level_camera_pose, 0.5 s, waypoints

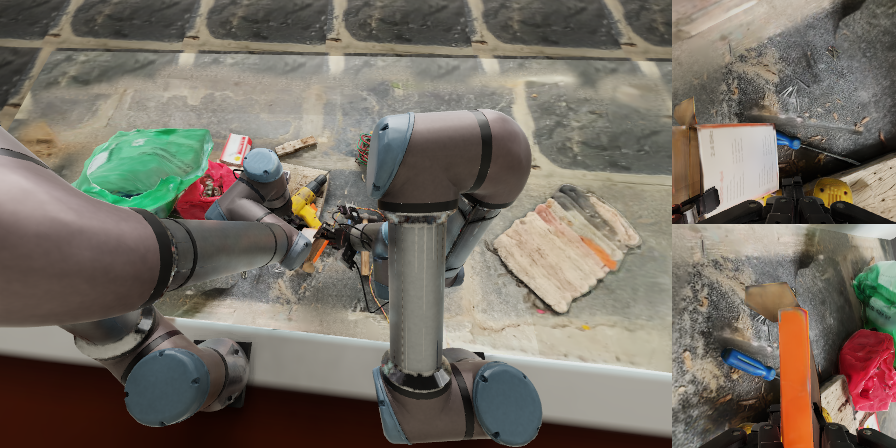R -62 881 294, -68 70 23, -60 -70 38, 27. L -163 813 326, -1 100 -1, -83 0 56, 2. Camera 1067, -1 93 36, 100 1 0
R485720324432570523440430538027 L459703332499600499417500556002

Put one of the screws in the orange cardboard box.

R484720324432570523440430538000 L479709312500600500415500553000
